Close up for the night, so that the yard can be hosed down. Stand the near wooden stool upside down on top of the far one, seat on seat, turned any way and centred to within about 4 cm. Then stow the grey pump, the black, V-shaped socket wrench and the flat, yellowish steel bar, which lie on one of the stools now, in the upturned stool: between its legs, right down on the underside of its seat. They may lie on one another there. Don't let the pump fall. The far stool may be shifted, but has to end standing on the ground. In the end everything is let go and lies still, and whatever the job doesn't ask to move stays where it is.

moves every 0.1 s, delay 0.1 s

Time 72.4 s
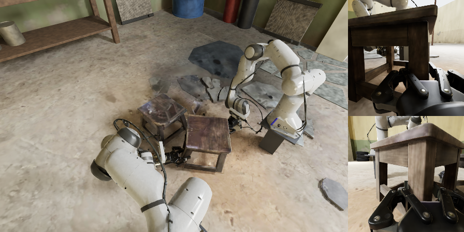C548 R581758442426490433433500574059e640651522 L528758400597490521522501402053e448656338

R501498501 L501497503499499497490
R501503501 L501500503
R500504500 L500502503
R500505500 L499503503
R499505500 L499503503
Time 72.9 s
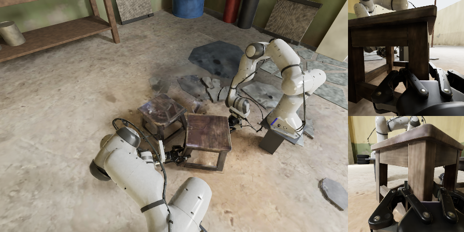C548 R581756443426488433433501574059e642650523 L529756400597488521522500402053e448655338

R499505500 L499503503
R499505500 L499503503
R499505500 L498502503
R499504500 L498502504
R499503500 L498501504
L499500503
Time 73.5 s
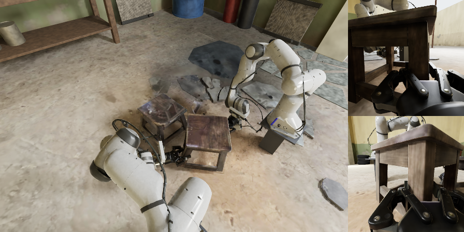C548 R581757443427488433433501574059e641651523 L529757400597488522522500402053e448656338

L499499503
L500498502
L500498502
L500498502
hold
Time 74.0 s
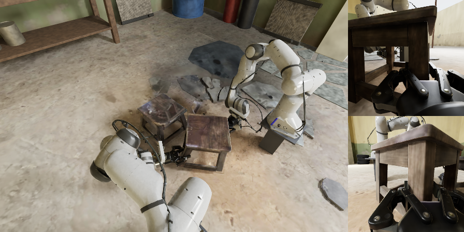C548 R581757443426488433433501574059e642651523 L528757401597488522522500402053e448656338

hold
hold
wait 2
R499494493502500501490 L498495495502500502490
R497488488504500502490 L497490490504500503490
R494477480508500504490 L494482481508500505490
